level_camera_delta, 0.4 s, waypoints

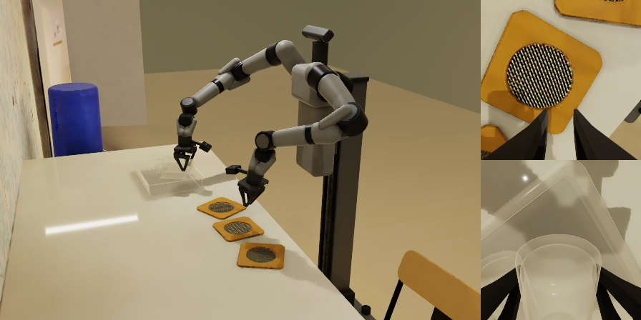R -228 758 2006, 0 100 -2, -22 -2 -98, 62. L 26 752 1629, -21 96 18, 58 -3 81, 22. Camera 852, 0 34 94, 100 0 0

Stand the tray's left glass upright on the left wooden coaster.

R520460467491481515488 L470453513520502498556
